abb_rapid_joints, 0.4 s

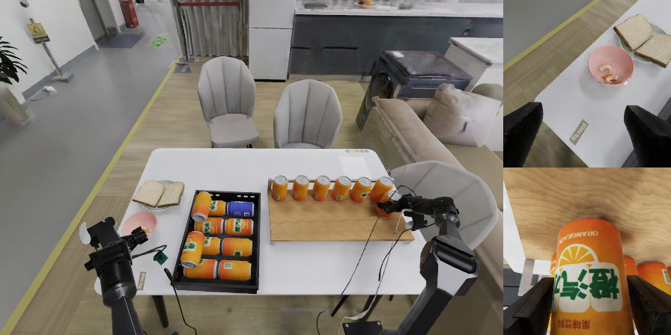R joints -33 124 -99 49 52 99, 502 -482 117, 65 25 -72, -36 93 0, 65. L joints 35 62 -50 5 42 -10, 241 464 229, 50 43 -75, 65 -76 -1, 83. Camera -82 75 895, 70 0 -71, 1 -100 1
T_ROB_R: MoveAbsJ [-33.3,123.6,-99.2,49.4,52.4,99.0], vmax, fine, tool0;
T_ROB_R: g_MoveTo 65.3;
T_ROB_L: MoveAbsJ [35.2,62.1,-49.9,5.5,41.9,-10.0], vmax, fine, tool0;
T_ROB_L: g_MoveTo 83.2;

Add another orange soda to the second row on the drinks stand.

T_ROB_R: MoveAbsJ [-33.2,124.0,-98.8,49.6,51.6,97.9], vmax, fine, tool0;
T_ROB_R: g_MoveTo 83.2;
